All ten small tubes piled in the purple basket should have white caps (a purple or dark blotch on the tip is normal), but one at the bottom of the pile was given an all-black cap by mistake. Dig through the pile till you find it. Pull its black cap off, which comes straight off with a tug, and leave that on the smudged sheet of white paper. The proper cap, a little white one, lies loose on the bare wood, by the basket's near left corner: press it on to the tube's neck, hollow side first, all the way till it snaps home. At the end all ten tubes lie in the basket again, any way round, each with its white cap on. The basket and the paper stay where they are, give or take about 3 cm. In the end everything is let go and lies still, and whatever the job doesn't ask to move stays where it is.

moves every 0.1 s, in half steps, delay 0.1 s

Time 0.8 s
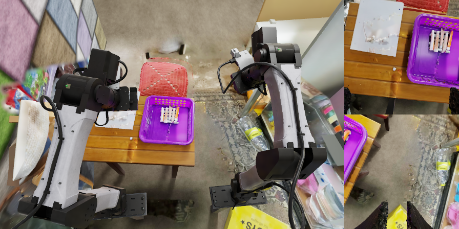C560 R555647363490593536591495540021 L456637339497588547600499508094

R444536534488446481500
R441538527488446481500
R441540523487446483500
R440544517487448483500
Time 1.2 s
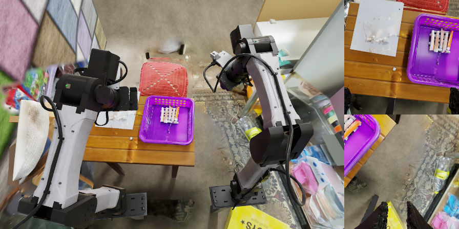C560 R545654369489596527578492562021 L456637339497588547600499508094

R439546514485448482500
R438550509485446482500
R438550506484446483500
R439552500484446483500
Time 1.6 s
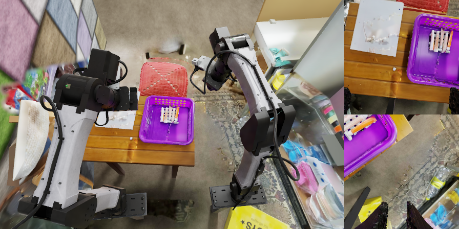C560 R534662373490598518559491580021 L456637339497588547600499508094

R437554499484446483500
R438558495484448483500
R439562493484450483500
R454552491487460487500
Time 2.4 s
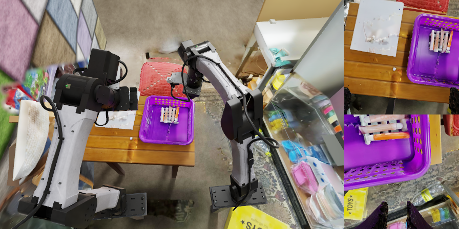C560 R516679374495600505521496598021 L456637339497588547600499508094

R479568489491480492500
R488562488493486493500
R490558489493488493500
R489554491493488493500
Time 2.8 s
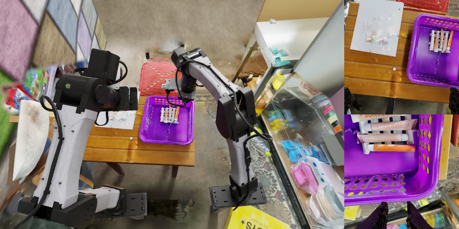C560 R512688374496600503514497599021 L456637339497588547600499508094

R490544489494490494500
R497542486493492493500
R499538486493494493500
R499536486493494493500
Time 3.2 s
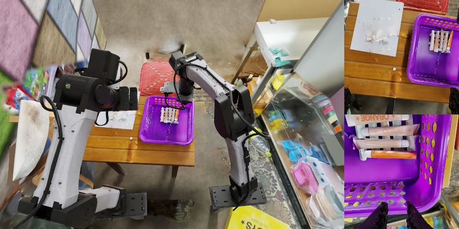C560 R510692375496600504512497599021 L456637339497588547600499508094

R499540483493494493500
R499540483493494493500
R499538483491494495500
R501534484491494495500
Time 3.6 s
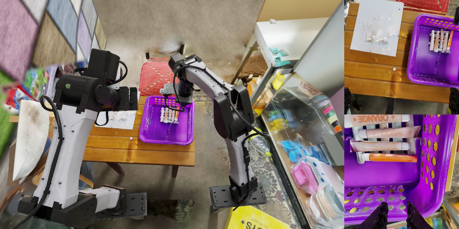C560 R510695375497600504511496599021 L456637339497588547600499508094

R501530484491494495500
R502528482491494492500
R503526480491494492500
R503524480490494494500
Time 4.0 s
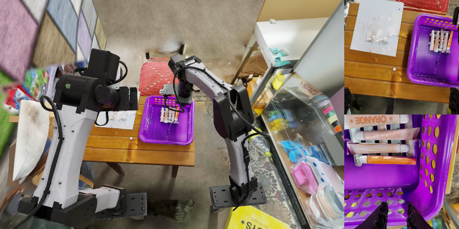C560 R509696375496600505511496599021 L456637339497588547600499508094

R504522482490496494500
R505522480490496494500
R505522480490496494500
R505522480491496492500
R505522480491496492500
R505522480490496494500
R504522482490496494500
R505522480490496494500
R505522480491496492500
R505522480491496492500
R505522480490496494500
R504522482490496494500
R505522480490496494500
R504520482490496494500
R505520480490496494500
R505520480491496492500
R505520480491496492500
R505520480491496492500
R505520480490496494500
R505522480490496494500
R504520482490496494500
R506518483490496494500
R505516484491496495500
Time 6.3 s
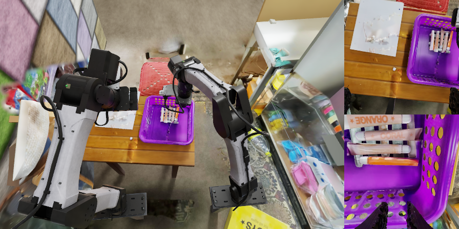C560 R509697375497600504511497599021 L456637339497588547600499508094

R505512484491496495500
R505512484491496495500
R505512484491496495500
R505512484491496495500
R505512484491496495500
R505510484493496496500
R505508484493496496500
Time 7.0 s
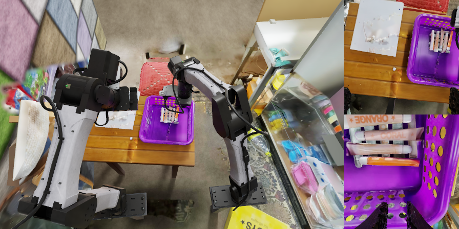C560 R509698375497600503511497599021 L456637339497588547600499508094

R504506486493496496500
R504504486493498496500
R504504486495498497500
R506502487495498497500
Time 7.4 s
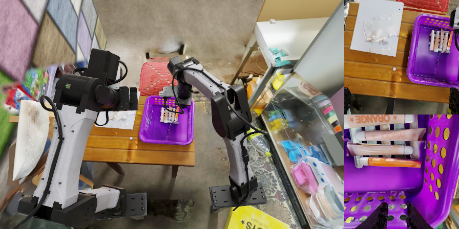C560 R509699374498600502510498599021 L456637339497588547600499508094

R506500487495498497500
R506502487495498497500
R504512486495498497500
R505522484495496497500
R503544480495494497500
R499552486498494499500
R494544494
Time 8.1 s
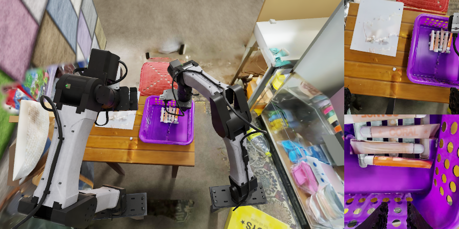C560 R510703372499600499509501600021 L456637339497588547600499508094

R492536502
R490532505503496502500
R493534503
R494530501
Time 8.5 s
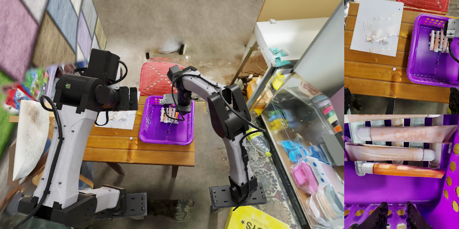C560 R510708371499600499508501600021 L456637339497588547600499508094

R496526500
R494522501
R496522500
R496522500
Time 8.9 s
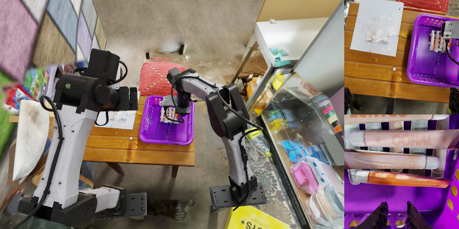C560 R509711371499600500507500600021 L456637339497588547600499508094

R498522499
R498518499
R498514499
R498510499
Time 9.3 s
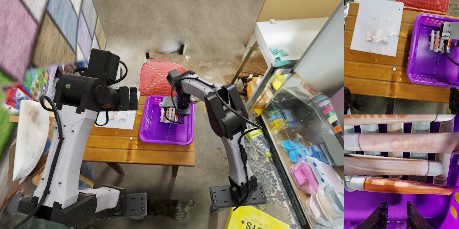C560 R509713371499600500507500600021 L456637339497588547600499508094

R498508499
R499506497
R499506497
R499506497
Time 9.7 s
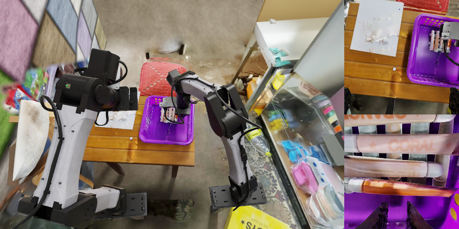C560 R509714371499600500507500600021 L456637339497588547600499508094

R499506497
R499506497
R499506497
R499506497
R500504496
R500504496
R501504498
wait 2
R496502500
R487502502
R475500503
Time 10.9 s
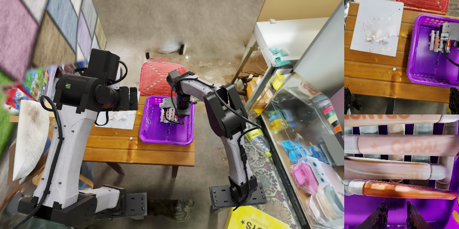C560 R509715371499600500506500600021 L456637339497588547600499508094

R464498506
R455490512
R455490508
R469492504
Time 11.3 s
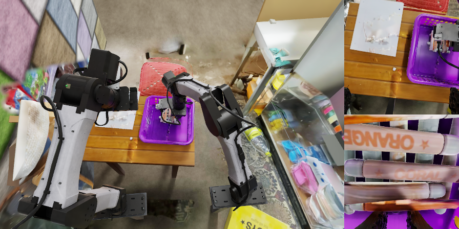C560 R504716372500600501503499600021 L456637339497588547600499508094

R475492499498506499500
R479492496498508499500
R479492496497508498500
R480492495496508500500
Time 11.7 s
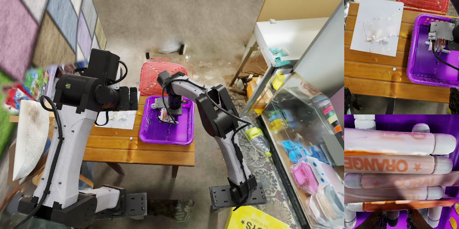C560 R499716373499600502503498600021 L456637339497588547600499508094

R482496496496506500500
R485502493496508500500
R490502494496506500500
R490504494496506500500
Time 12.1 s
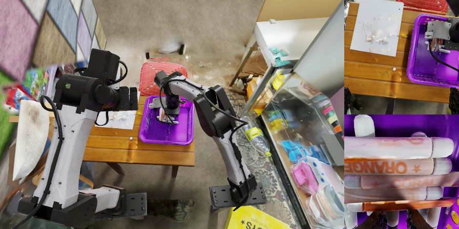C560 R497716373500600502503498600021 L456637339497588547600499508094

R490506494496506500500
R490506494497506501500
R490508494497506501500
R490508494497506501500
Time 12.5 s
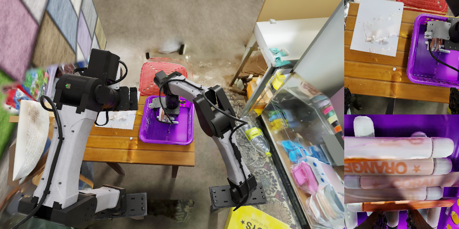C560 R497716373500600502503498600021 L456637339497588547600499508094

R490508494496506502500
R490508494496506502500
R490508494496506502500
R490508494496506502500
R490508494496506502500
R490508494496504502500
R490508494
R490508494496504502495
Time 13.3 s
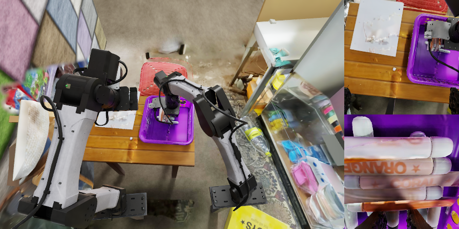C560 R497716373500600502504498600021 L456637339497588547600499508094

R490508494496504502495
R491508495496504502492
R492508498496504502493
R491506499498504503494
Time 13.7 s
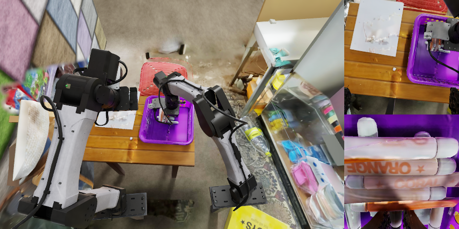C560 R497716372501600501504499600013 L456637339497588547600499508094

R492506502498504503495
R492508502498504503495
R492506502498504503495
R492506502498504503495
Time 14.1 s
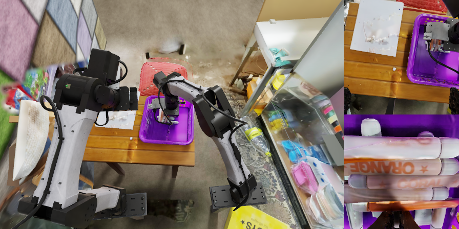C560 R497716372501600501504499600007 L456637339497588547600499508094

R492506502498504503506
R492506502
R492506502
R493506503
R493506503
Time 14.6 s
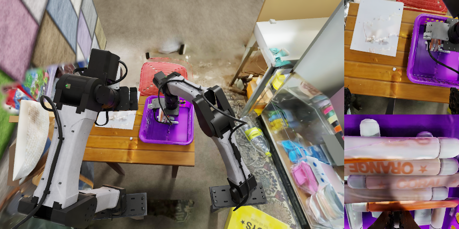C560 R497716372501600501504499600008 L456637339497588547600499508094

R494506501
R494506501
R493506500
R494506501
R494506501
R493506500
R493506500
R494508501
R506494499499502497500 L500500500500500500460
R517482499500500493500 L500500500500500500460
R543474498499500478500 L500500500500500500460
R568464497496500465500 L500500500500500500466
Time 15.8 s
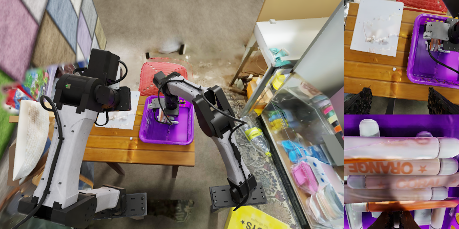C560 R497716372501600501504499600008 L456637339497588547600499508050

R576440495495504455500 L500500500500500500476
R578418496495506450500 L500500500500500500492
R557406500501520468500
R536404499504532486500
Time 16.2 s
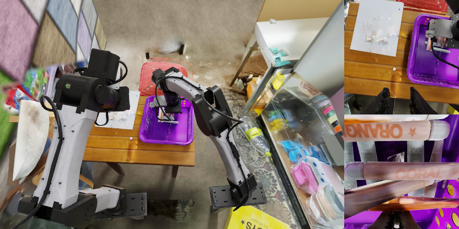C560 R502710374516599501505498600008 L456637339497588547600499508022

R519414495503540502500
R510416499504546512500
R499424497505550519500
R495428497502554523500
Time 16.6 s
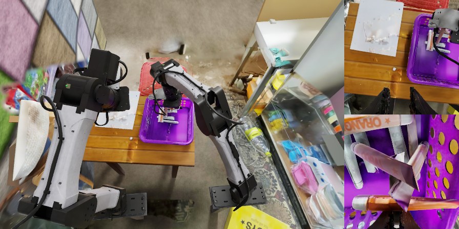C560 R502702375516599502521495598008 L456637339497588547600499508022

R493432493500556526500
R487430494501556529500
R485436491498558529500
R482434491498558529500
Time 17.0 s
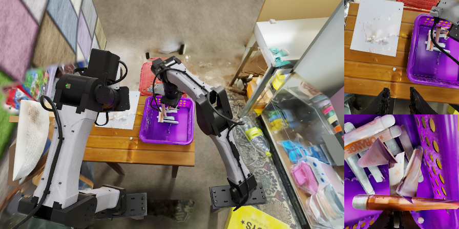C560 R499700374507600498543499590008 L456637339497588547600499508022

R478432494498560529500
R477432495498560529500
R473432498497560531500
R472434499497560531500
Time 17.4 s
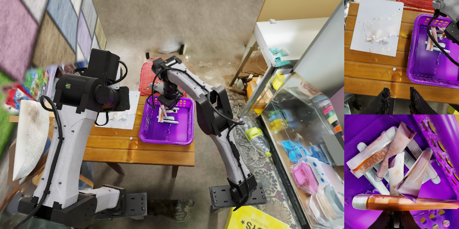C560 R495700372498600492564508576008 L456637339497588547600499508022

R472434499496560530500
R473438498494558529500
R473440498491558530500
R473440498489558529500
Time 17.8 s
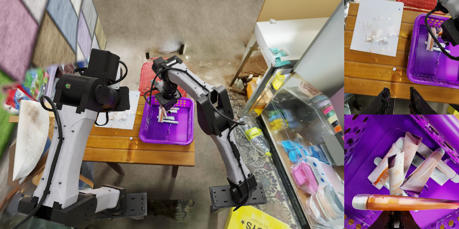C560 R491700370487598488581518556008 L456637339497588547600499508022

R472438499488558528500
R472434499488558528500
R471434498486558527500
R473432498484556526500
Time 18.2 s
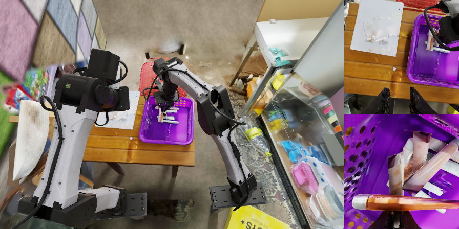C560 R486700368477596483591528532008 L456637339497588547600499508022

R472430499482556526500
R472430499482554526500
R474428500480554525500
R474426500478554524500
